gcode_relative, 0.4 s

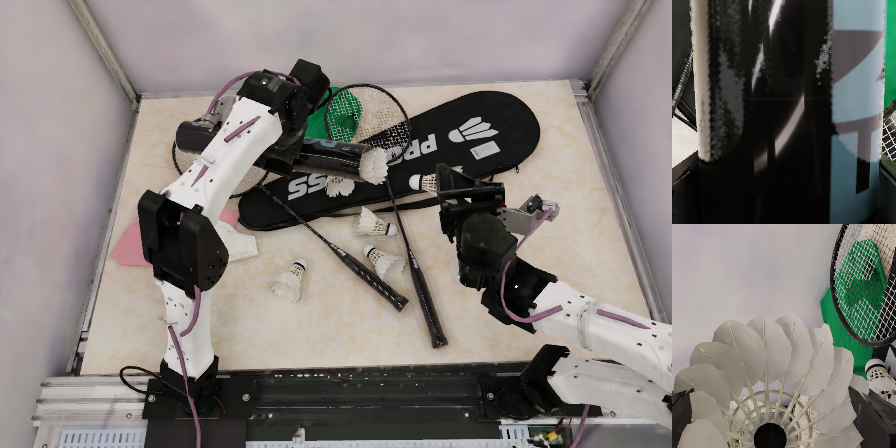R 314 -143 240, 99 -7 -12, -13 -21 -97, 54. L 417 154 197, 40 38 -83, 91 -26 32, 63. Camera -158 20 953, 48 3 -88, 0 -100 -4

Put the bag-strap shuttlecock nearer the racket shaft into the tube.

T1 G91 G1 X3.4 Y11.0 Z1.6 A0.1 B0.0 C0.2 S49.0
T2 G91 G1 X0.0 Y0.0 Z0.0 A0.0 B0.0 C0.0 S22.5
